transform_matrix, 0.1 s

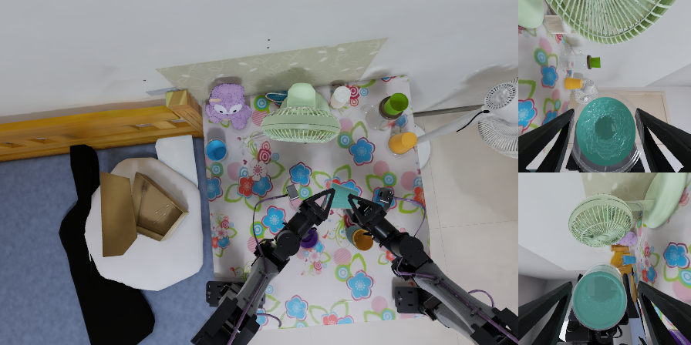R 319 -26 216, 69 72 -3, -2 -1 -100, 84. L 334 31 219, 75 -67 -1, 1 0 100, 81. Camera 329 162 1057, 7 7 -99, 1 -100 -7
right matrix: 0.722 -0.025 0.692 0.319 -0.692 -0.012 0.722 -0.026 -0.010 -1.000 -0.026 0.216; gripper: 0.084
left matrix: 0.667 0.014 0.745 0.334 0.745 -0.003 -0.667 0.031 -0.007 1.000 -0.012 0.219; gripper: 0.081

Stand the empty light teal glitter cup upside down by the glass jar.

right matrix: 0.720 -0.015 0.693 0.321 -0.694 -0.009 0.720 -0.025 -0.004 -1.000 -0.017 0.220
left matrix: 0.668 0.013 0.744 0.334 0.744 -0.002 -0.668 0.031 -0.007 1.000 -0.011 0.219; gripper: 0.079
